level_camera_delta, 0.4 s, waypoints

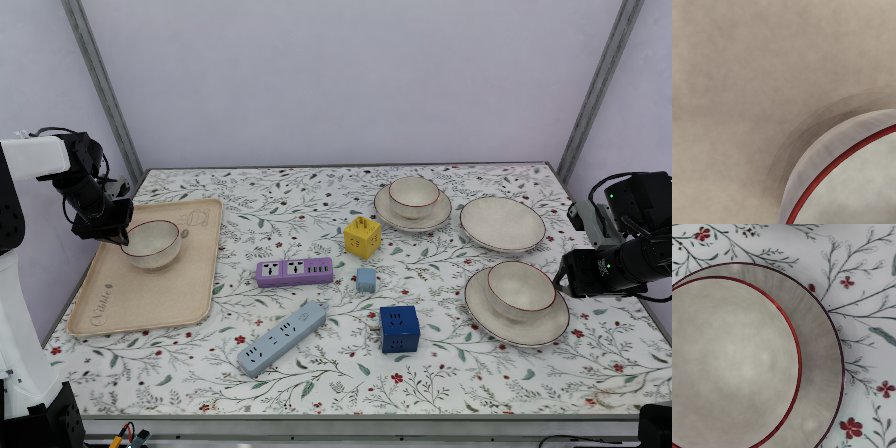R 372 532 442, -12 87 47, 99 10 7, 44. L -454 588 621, 6 98 19, 99 -8 11, 4. Camera 654, -2 66 75, 100 2 0

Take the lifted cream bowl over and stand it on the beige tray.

R500500500500500500499 L500501502501500500496
